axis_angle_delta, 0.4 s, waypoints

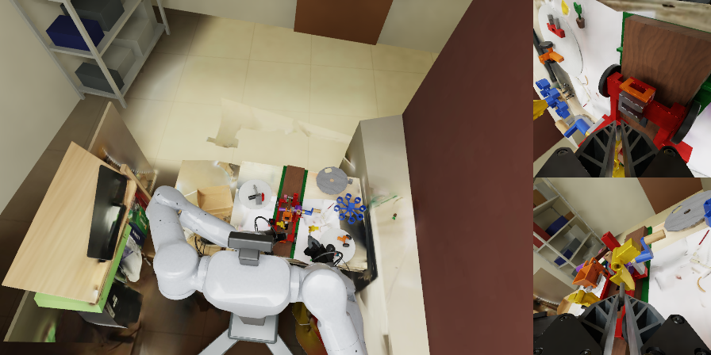R 252 -208 131, 85 37 -36, 10 -80 -59, 5. L 272 -94 89, 47 -57 -68, 2 77 -64, 4. Camera -155 -47 1355, 48 3 -88, 10 -99 2

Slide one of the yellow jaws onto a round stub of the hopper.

right position: 0.0 0.6 -0.1; rotation: 0.39 0.23 -0.89 3.5; gripper: 0.0
left position: 0.0 0.0 0.0; gripper: 0.0
